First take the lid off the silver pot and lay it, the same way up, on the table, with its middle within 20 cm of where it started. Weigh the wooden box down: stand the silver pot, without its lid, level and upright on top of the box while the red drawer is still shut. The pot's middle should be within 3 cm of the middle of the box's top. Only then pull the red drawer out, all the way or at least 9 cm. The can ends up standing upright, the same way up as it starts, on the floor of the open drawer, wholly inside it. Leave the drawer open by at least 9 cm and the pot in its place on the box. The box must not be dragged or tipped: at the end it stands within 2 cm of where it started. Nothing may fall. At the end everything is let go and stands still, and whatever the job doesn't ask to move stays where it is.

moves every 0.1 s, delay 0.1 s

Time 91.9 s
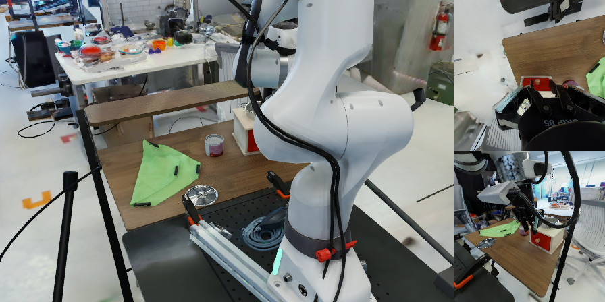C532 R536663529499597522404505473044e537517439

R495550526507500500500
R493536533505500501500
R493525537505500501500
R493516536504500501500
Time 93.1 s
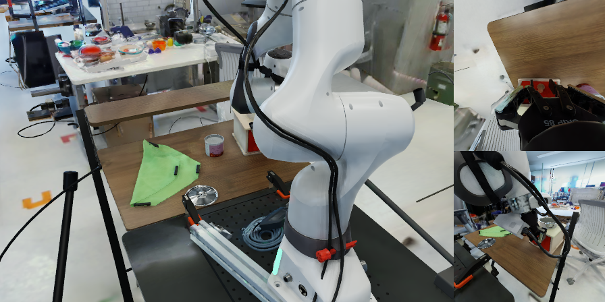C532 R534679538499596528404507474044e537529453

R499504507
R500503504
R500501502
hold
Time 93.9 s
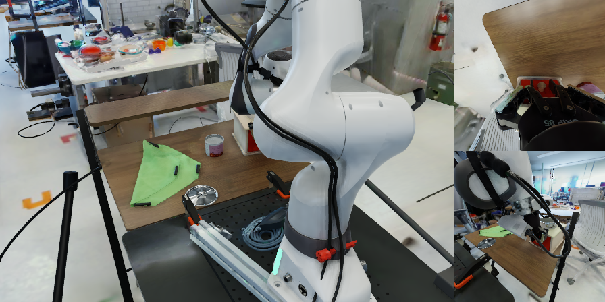C532 R533680540498596529404506474044e537531455

R500499498
R500499498
R500499498
R500499498
R500499498500500500460
R500499498500500500460
R500499498500500500460
R500499498500500500468
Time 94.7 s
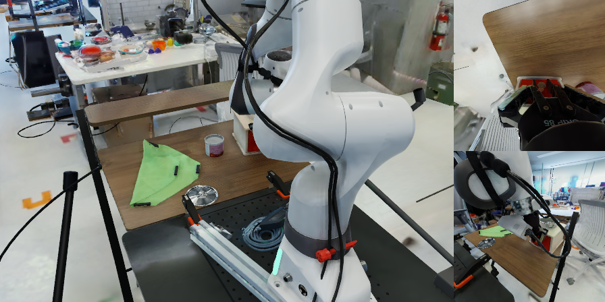C532 R533680540498596529404506474027e537531455

R500498498500500500477
R500498499500500500479
R500498499500500500479
R500498499500500500479
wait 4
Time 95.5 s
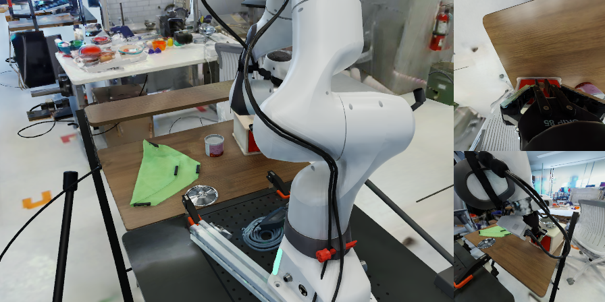C532 R534680540498596529404506474021e537531455

R502498491
R505499482
R508499471
R511499463
R512499459
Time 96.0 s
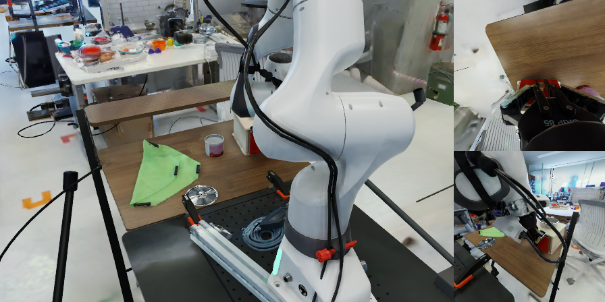C532 R535680535499596529404506474021e538529453

R513499457
R512499459
R512499461
R510499468
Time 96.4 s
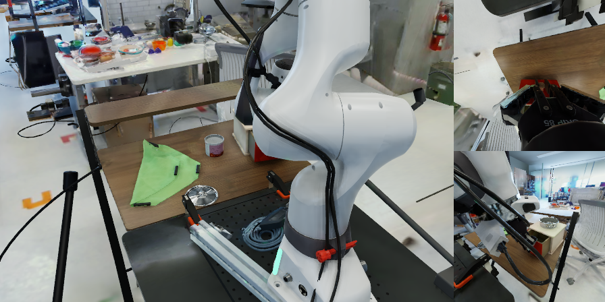C532 R538680523499596529404507474021e541526450

R509500473
R507500481
R505500486
R504500492
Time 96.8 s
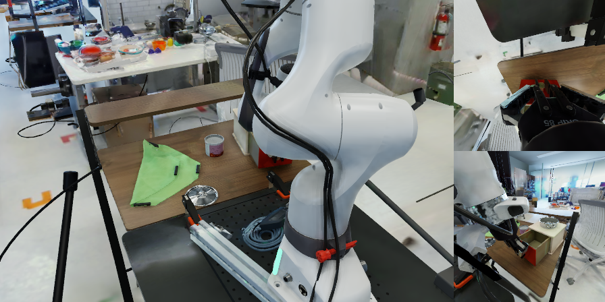C532 R540680515499596529404507474021e543524448

R502500497
hold
R501500502
R501500503
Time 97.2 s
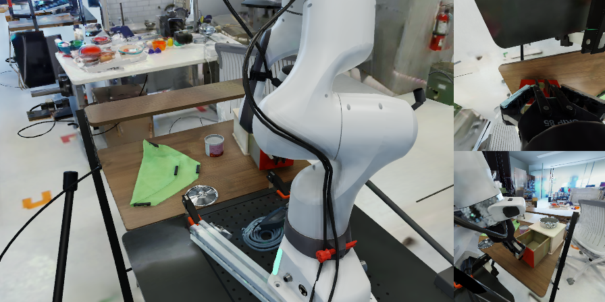C532 R541680512499596529404507474021e543524448

R501500503
R500500503
R499500503
R498500502
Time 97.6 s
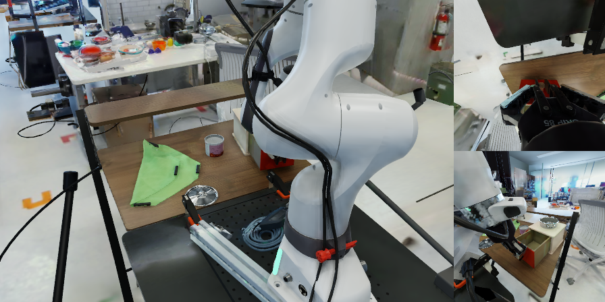C532 R541680513499596529404507473021e544524448

R498500502
R498500502
R498500502
R499500502
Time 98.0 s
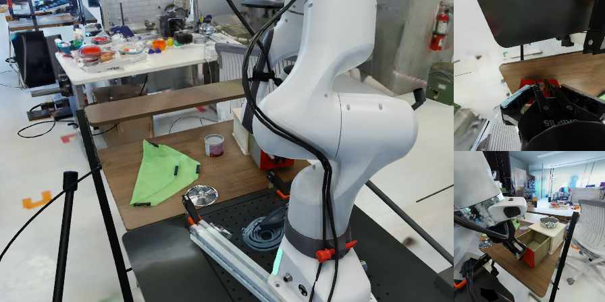C532 R541680513498596529404507473021e544524448

R499500502
R499500502500500500523
R499500502500500500523
R499500502500500500523
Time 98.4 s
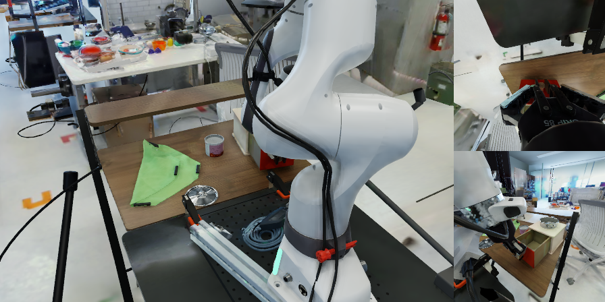C532 R541680513498596529404506473021e544524448

R500501501500500499516
R500501499500500499507
R501502498
R502502498
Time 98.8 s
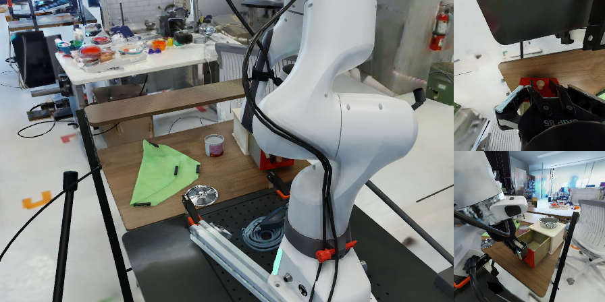C532 R540680514498596530404506474044e544524448

R503502498
R503502498
R502502498
R501502498
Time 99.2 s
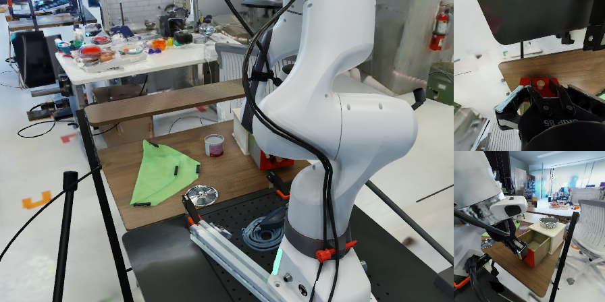C532 R541680514499596529404507473044e543524448

R501502498
R503493491
R504485484
R505462480497501500500
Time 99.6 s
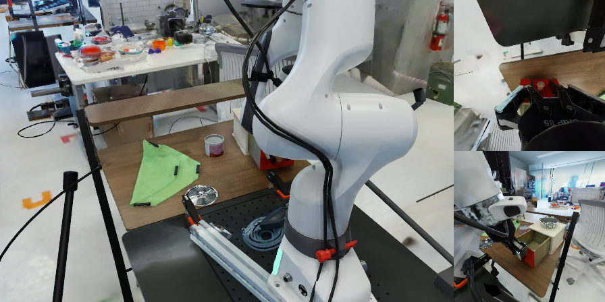C532 R541680513499596529404507474044e543524448

R506439478494502501500
R497427489491503501540
R486421498490504501540
R463436515489504501540
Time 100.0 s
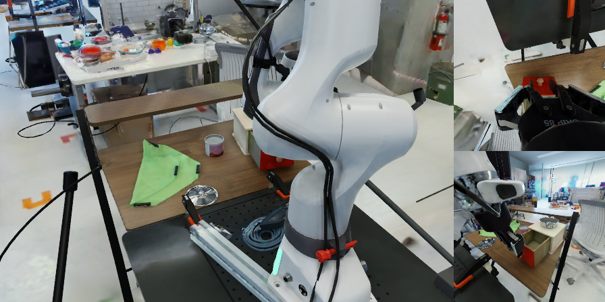C532 R542669510500597525403506476051e542515437

R443455528489503501535
R434475540489503500526
R434490548488503499518
R437498554488503498509
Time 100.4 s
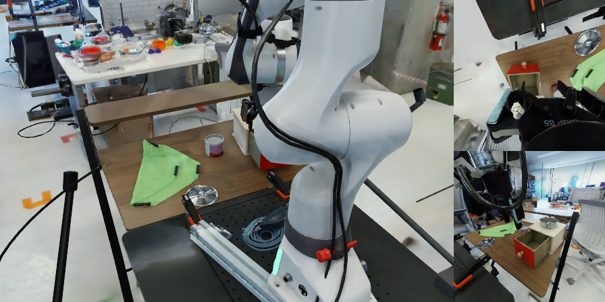C532 R525653517497599516402501480085e536509426

R438503559488503497500
R439513559488503497500
R438520558488502497500
R449529550491501498500
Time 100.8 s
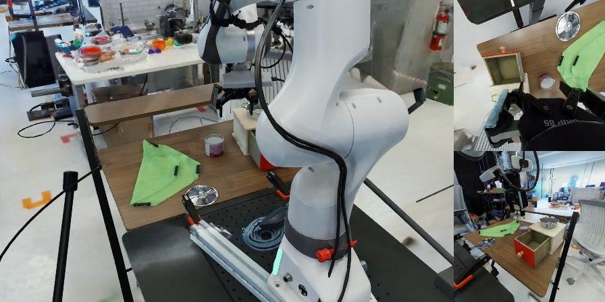C532 R504651531498600506401499483090e529515435

R459534542494501498500
R474533531496501498500
R483528522496501499500
R492518514497500499500
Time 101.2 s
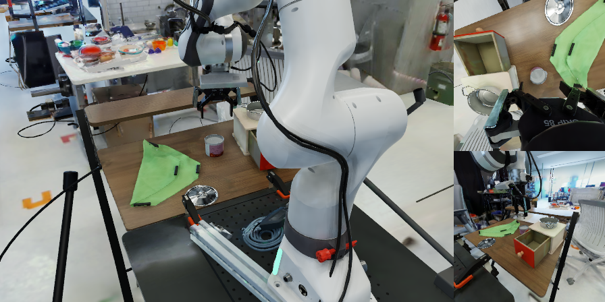C532 R491659541499600503401499484090e522526446

R497508509497500499500
R500502505497500499500
R501500503497500499500
R502500502497500499500
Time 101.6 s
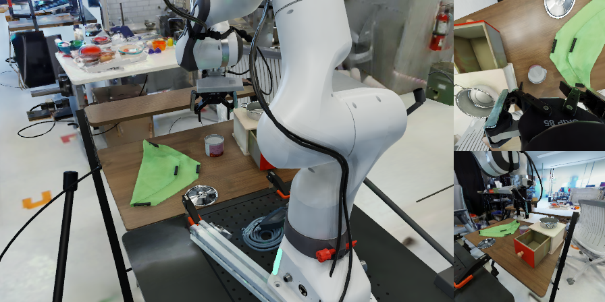C532 R489663544499600502401499484090e520529450

R502501501497500499500
R502501501
R502502502
R503502502
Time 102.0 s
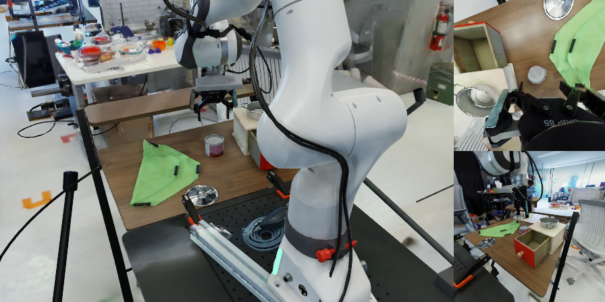C532 R489662544499600500401500484090e520530450

R503501501
R503500501
hold
hold
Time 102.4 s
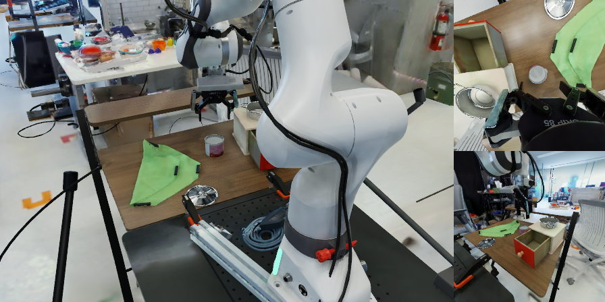C532 R490663544500600500401499484090e521531451

hold
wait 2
R500508499
R500517499
R500530499
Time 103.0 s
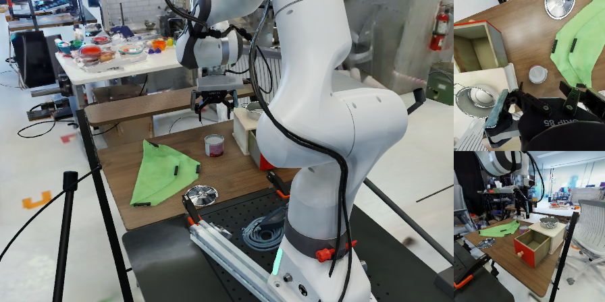C532 R490663544500600500401500484090e521531451

R500540501
R499542504
R498540507
R497532508503500501500
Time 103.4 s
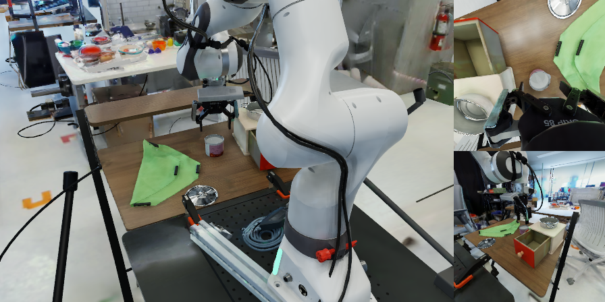C532 R490673542501600497401500483090e519535454

R497525509503501501500
R497519508503501502500
R497515508503500502500
R498510507503500502500
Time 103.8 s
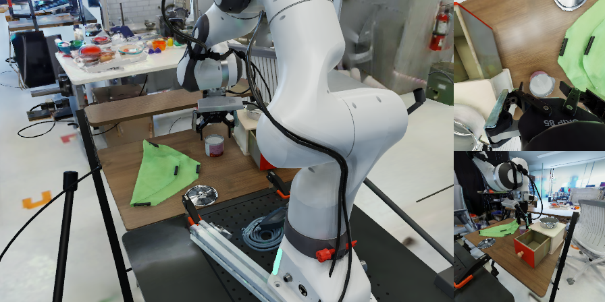C532 R490680543501600498401501484090e518540457

R498506507
R498504507
R498502506
R498502506
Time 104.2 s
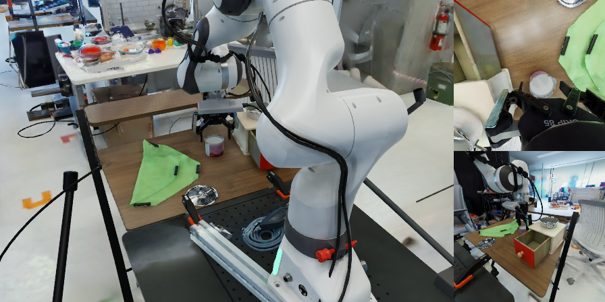C532 R490682543501600498401500484090e518541458

R498503505
R499503504
R499503502
hold
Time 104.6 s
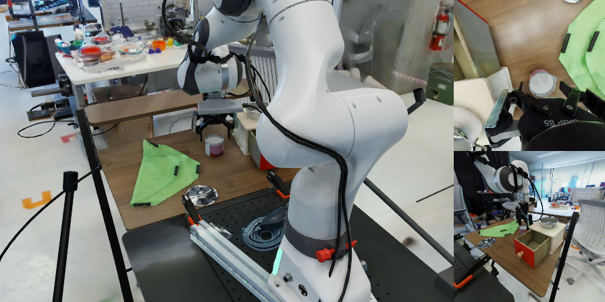C532 R490682544500600500401500484090e518541458

hold
hold
hold
hold
hold
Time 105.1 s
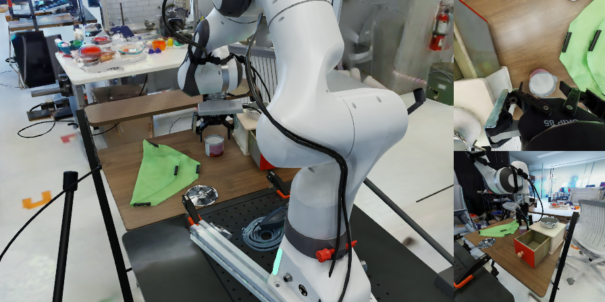C532 R490683545500600500401500484090e518542458

hold
hold
hold
hold
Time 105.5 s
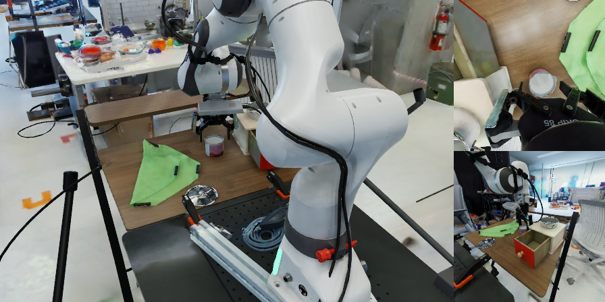C532 R490683545499600500401499484090e518542458

R500499499500500499460
R500499499500500499460
R500499499500500499460
R500499499500500499460
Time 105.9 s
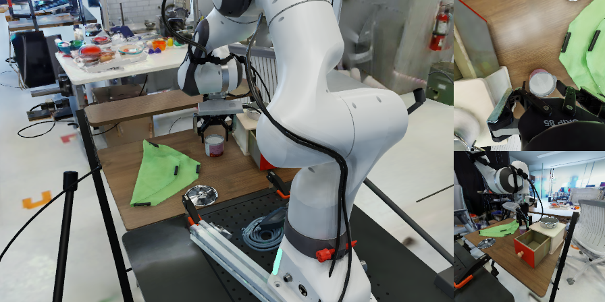C532 R490683545499600500401499484074e518542458

R500499499500500499461
R501499499500500499464
R501499499500500499464
R501499499500500499464
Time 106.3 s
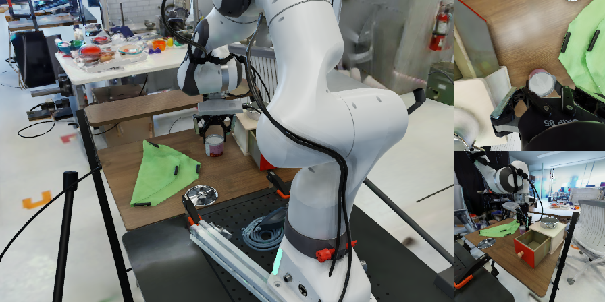C532 R489683545499600500401499484065e518542458

hold
R502499499
R503499500
R503499500
R502488500
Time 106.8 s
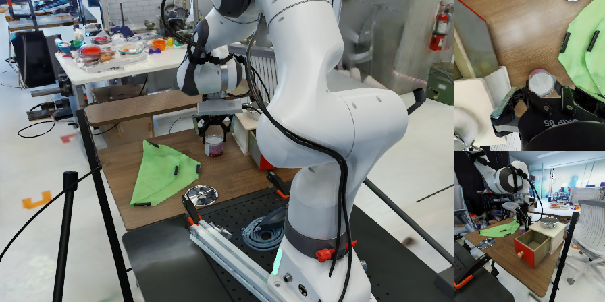C532 R489683545499600500401499483065e518541458

R501478499
R501454498
R501434496
R509422489
